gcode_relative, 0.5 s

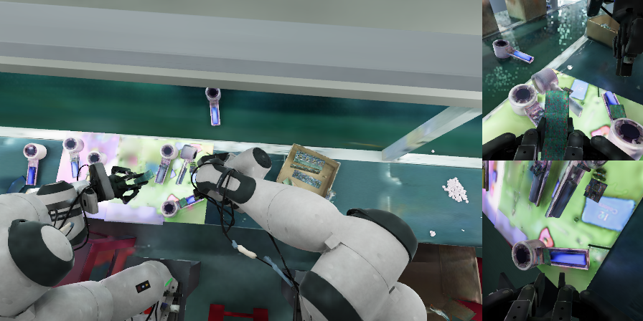R 304 163 95, -24 57 -79, 34 -71 -62, 22. L 345 364 122, 42 -72 -56, -87 -50 0, 28. Camera 170 4 1181, 25 2 -97, 8 -100 0

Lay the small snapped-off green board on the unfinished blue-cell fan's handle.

T1 G91 G1 X4.4 Y-134.1 Z21.2 A-8.4 B-3.5 C-8.1 S30.0
T2 G91 G1 X0.0 Y0.0 Z0.0 A0.0 B0.0 C0.0 S0.0
